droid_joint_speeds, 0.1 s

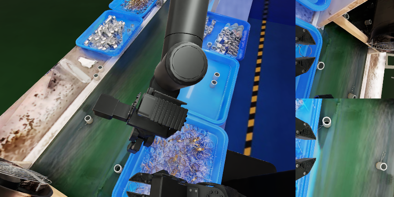R joints 87 -159 -59 -115 -152 -12 -61, 375 15 94, 27 6 -96, 8 -100 -4, 39. L joints 18 35 -38 -136 47 24 70, 326 141 88, 76 14 -63, 18 -98 0, 27. Camera 282 142 596, 18 -49 -85, -94 -34 0

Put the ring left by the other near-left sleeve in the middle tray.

[0.21, -0.46, -0.25, 0.70, -0.42, 0.03, -0.07, 0.63, 0.26, 0.38, -0.14, 0.04, -0.29, -0.32, -0.46, 0.84]
